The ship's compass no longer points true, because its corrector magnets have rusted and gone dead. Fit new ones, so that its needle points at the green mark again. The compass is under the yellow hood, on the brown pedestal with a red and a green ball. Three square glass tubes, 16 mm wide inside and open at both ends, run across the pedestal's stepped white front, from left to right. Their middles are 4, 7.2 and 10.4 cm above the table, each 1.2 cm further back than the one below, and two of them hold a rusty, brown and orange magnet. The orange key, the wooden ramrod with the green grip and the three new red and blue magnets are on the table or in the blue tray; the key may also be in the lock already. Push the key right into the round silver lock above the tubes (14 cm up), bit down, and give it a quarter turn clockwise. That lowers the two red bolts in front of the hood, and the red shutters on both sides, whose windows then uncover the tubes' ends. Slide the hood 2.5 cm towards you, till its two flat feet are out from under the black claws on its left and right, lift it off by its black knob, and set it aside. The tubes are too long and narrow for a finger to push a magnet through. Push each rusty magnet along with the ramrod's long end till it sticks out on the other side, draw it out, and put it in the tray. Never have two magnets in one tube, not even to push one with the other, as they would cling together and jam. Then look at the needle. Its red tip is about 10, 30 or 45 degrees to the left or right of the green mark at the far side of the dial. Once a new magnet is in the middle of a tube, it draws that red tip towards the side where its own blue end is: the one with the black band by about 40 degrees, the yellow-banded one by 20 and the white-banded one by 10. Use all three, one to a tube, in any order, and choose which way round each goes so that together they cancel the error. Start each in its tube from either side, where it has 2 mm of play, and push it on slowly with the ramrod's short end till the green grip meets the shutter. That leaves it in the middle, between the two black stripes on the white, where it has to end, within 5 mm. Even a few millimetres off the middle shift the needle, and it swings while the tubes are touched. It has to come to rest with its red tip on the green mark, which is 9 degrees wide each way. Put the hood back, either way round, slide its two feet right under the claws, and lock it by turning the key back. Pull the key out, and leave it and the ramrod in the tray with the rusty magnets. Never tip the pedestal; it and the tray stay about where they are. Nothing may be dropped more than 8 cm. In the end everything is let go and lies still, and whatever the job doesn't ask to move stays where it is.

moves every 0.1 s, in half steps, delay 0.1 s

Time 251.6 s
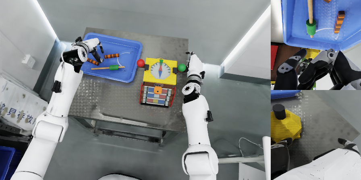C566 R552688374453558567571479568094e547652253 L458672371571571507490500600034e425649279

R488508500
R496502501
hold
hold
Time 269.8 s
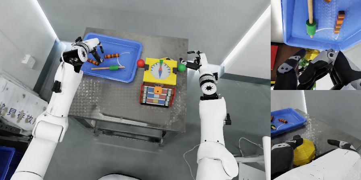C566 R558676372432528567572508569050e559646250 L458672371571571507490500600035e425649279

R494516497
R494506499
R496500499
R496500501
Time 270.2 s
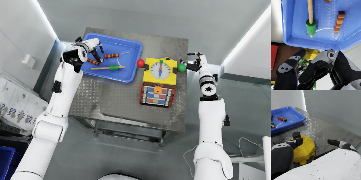C566 R557678372432528567572509569050e557649250 L458672371571571507490500600035e425649279

hold
hold
R496496501
R498496500
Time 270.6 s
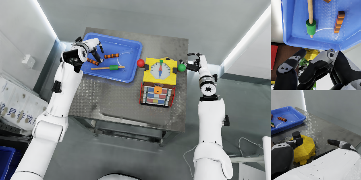C566 R557678372432528567572509569050e557649250 L458672371571571507490500600035e425649279

hold
hold
R502504498
hold
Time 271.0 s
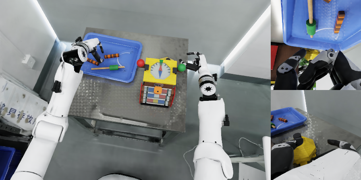C566 R557677372431528567571509570050e557649250 L458672371571571507490500600035e425649279

hold
hold
hold
Re514482502
Re524460505
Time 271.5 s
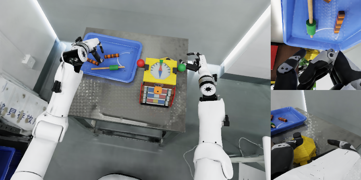C566 R556678371431528567571510569050e558648250 L458672371571571507490500600035e425649279

R508488503e523448509
R509484505e512442514
R515482506e502440518
R519478507506504499500e493438521
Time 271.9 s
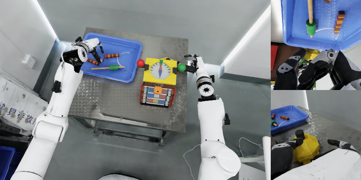C566 R554681371430529565570512570050e561640252 L458672371571571507490500600035e425649279

R519476507506504499500e480434526
R517478506506504499500e465430534
R519478507506504499500e446428539
R519478507506504499500e434432543
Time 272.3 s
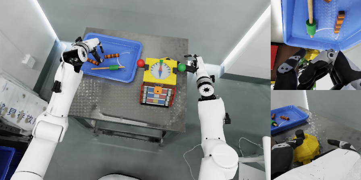C566 R554681371430529565570512571050e560636253 L458672371571571507490500600035e425649279

R523476507506506497500e436438540
R525474507506506497500e441442536
R529472508506506497500e443448533
R529470508506506497500e447454531
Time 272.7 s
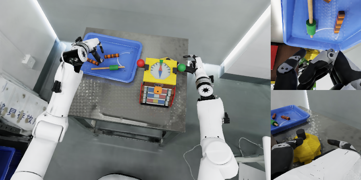C566 R553682370429529564569513571050e558634255 L458672371571571507490500600035e425649279

R531468508508506497500e452458528
R533466511509506495500e456464524
R533464511509506495500e461468521
R533462511509508495500e467472518
